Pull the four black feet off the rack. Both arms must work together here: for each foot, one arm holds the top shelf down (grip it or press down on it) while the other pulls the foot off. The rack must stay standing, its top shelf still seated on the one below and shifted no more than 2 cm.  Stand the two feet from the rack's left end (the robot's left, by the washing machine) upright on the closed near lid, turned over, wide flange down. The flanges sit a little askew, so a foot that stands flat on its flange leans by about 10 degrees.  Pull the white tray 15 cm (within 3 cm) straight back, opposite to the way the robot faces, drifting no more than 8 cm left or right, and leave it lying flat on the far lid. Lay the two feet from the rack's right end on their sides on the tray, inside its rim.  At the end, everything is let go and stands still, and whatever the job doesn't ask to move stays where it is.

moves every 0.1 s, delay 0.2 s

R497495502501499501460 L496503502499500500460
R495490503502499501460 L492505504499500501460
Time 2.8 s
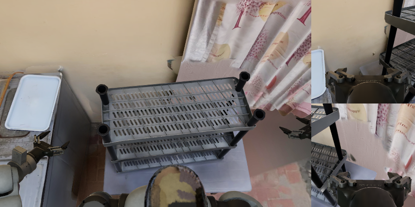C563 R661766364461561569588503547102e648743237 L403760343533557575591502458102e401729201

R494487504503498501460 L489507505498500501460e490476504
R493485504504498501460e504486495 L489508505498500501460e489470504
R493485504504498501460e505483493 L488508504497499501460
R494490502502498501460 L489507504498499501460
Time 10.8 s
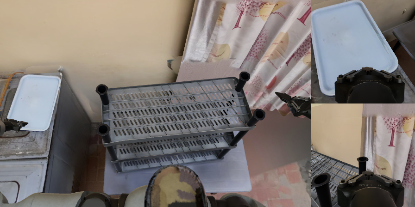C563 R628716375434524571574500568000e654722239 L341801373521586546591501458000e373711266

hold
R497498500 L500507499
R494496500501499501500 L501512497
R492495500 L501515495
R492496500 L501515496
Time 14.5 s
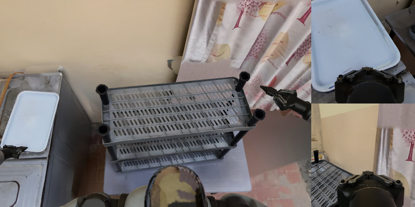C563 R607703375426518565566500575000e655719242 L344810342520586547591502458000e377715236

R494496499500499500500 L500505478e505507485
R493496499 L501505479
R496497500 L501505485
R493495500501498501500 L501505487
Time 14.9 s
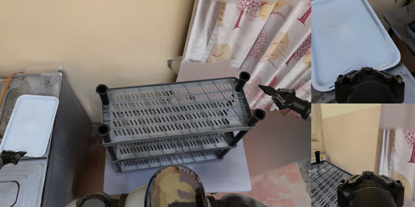C563 R605702375426518564565500576000e655719242 L344810336520586547591502458000e379717231

R490493500 L500504486
R489495500 L500504485
R492497499500499500500 L500500489498499500540
R495497499 L500495493498499500540
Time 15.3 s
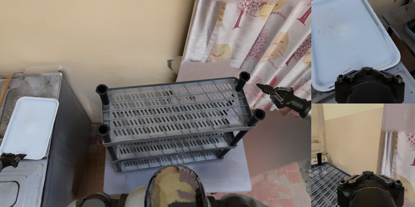C563 R602699375424516563564500577000e656718243 L345810333520586547591502458000e380717229

R497497499 L501493496498500499540
R497497499 L500491500499500500536
R497498499500499500500e500494500 L499492501500500500523e501505498
R497499500e500494500 L501492501501501500512e501506498
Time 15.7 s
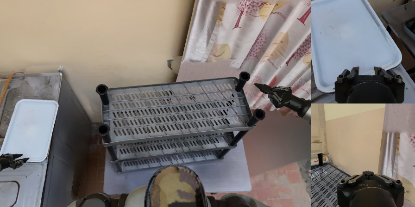C563 R600699375424516563564500577000e656718244 L345808330520587545591500459045e381716227

R498501500 L500492501
R499500500 L500493501
R499499500 L500494500
R498499500 L500495499
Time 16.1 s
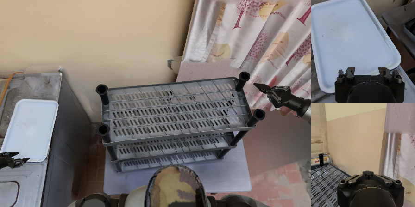C563 R599698374423516562563500578000e656717244 L345805331520587546591501458062e381717227

R498499500 L500495500
R498499499500499501500 L500495500
L500495500
R499500500 L500495500
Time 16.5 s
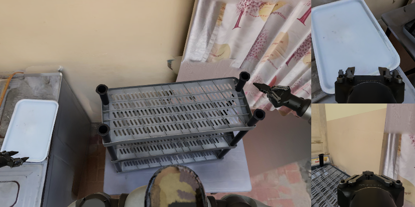C563 R598697374423516562563500578000e656717244 L345803331520587546591501458062e381717226

R499501500 L500495499
R499501500 L500495499
R498500500 L500495499
R498500500 L500495500
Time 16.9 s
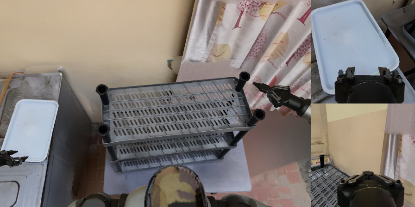C563 R598697374423515562562500578000e656717244 L345801331520587546591501458062e381717226

L499496500
L499498499
hold
hold
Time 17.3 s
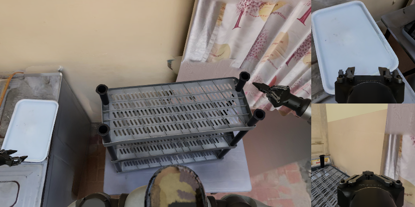C563 R597697374423515562562500578000e656717245 L345800332520586546591501458062e381716226

hold
R495500502500499500500e501498504
R481498508500497499500e503494513
R461498515500495498500e505488525
R440498520499492497500e505483537
R422499520498490496500e504478549
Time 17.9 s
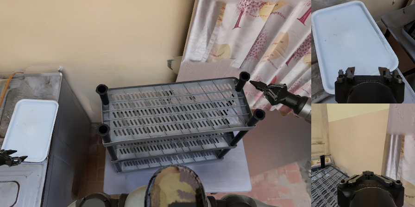C563 R592696377422516560561500579000e656715249 L345799332520587546591501458062e381716226

R406503517497489496500e500474557
R393510510497488494500e495470563
R384518500496487493500e488467568
R381525488495486492500e480465571
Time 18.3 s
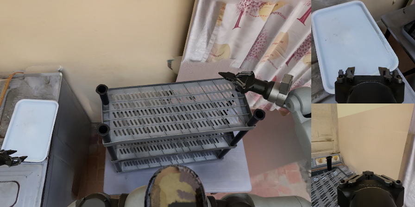C563 R560696385416521550551500586000e656705269 L345799331520587546591501458062e381716226

R382535476494486490500e471465571
R388543464495487488500e463466568
R397551454495487487500e457468564
R410555446495488486500e452471557
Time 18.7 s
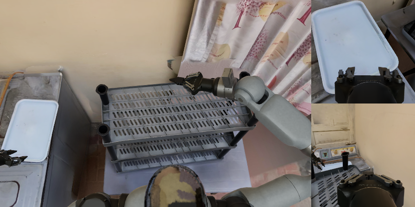C563 R513707379412534533535501594000e647692296 L345799331520587546591501458062e381716226

R425557444496489486500e450474550
R441555443497490486500e451478541
R456550448498492488500e455482533
R469542455499493490500e461486525
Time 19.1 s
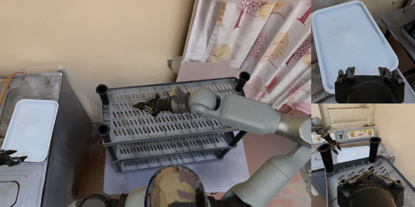C563 R479728358417552518521501598000e628681318 L345799331520587546591501458062e381716226

R480532467499495492500e470491517
R489518481499497495500e482495510
R496507492e493498504
hold
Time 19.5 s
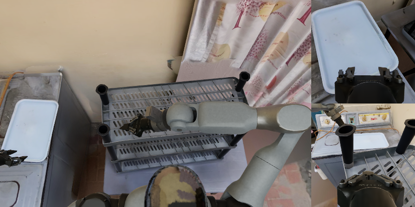C563 R468743342423563510513500599000e614675327 L345799331520587546591501458062e381716226

hold
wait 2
L510499502501501498500e500500499
L535496507504505492500e502502496
L570490512510512485500e504506491
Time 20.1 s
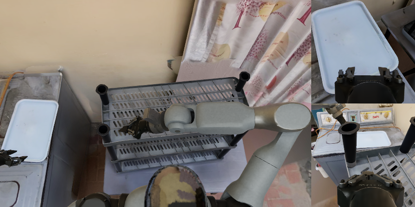C563 R467744341424564509513501599000e612675328 L345799331521586546591500458062e381717226

L599482513515517478500e507509487
L618468509519519473500e509511484
L627452503522520470500e511513483
L626436495525520468500e512515482
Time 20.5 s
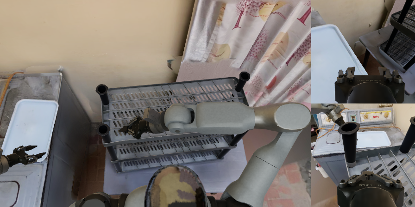C563 R467744341424564509513501599000e612675328 L375792337549569554581488442062e383719222

L615423487526518467500e512516483
L597418480526515469500e513516484
L576420476525512471500e512515486
L556429476521509475500e510513489
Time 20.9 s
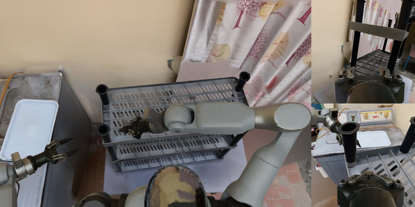C563 R467744341424564509513501599000e612675328 L423764335583516553555483418062e388725215

L537446480516505481500e508510492
L521467487510503489500e506506495
L509487494503502496500e502503498
L503496498
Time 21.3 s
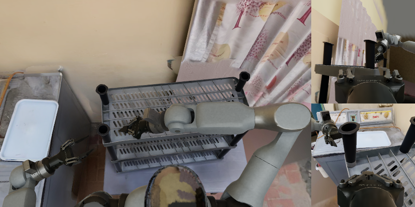C563 R467744341424564509513501599000e612675328 L443738327587476543543492410062e392729211

hold
hold
hold
hold
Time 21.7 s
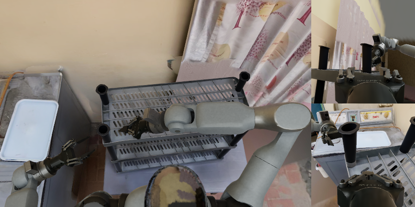C563 R467744341424564509513501599000e612675328 L444736326587473542542493409062e393730210

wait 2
R500501500 L505498502
R500501499 L511496504
R500501499e496487495 L514496505
R500501498e495484494 L515496505501500499500
R500502499 L515496505
R500502499 L511497503
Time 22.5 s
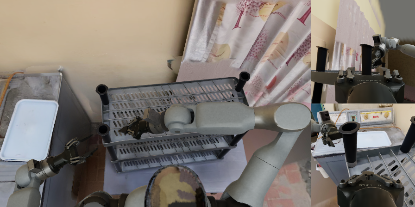C563 R467745341424564509513501599000e611673327 L448735328586473542542493409062e393730210

R500502500 L510497504e495493504
R500504500e496491497 L512497506e494493506
R500505500e495490497 L514496506
R501505500 L512497504
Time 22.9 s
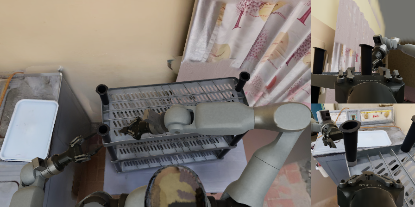C563 R467746341424564509513501599000e610671326 L452733330586472542542493410062e392729212

R500505500 L513497504
R499507499 L514497506
R500507499 L512497505
R500507499 L509497504
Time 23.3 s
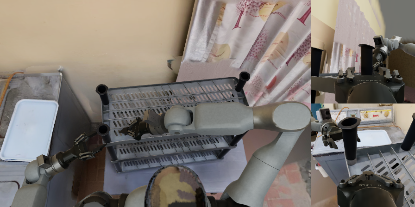C563 R467748341424564510513500599000e609669326 L457732332586472542542493410062e390729213

R501509499 L508498504
R502509499 L506499502500500500460
R502508499e497497500 L503500500500500500460
R503508499e497497500 L501500500500500500460
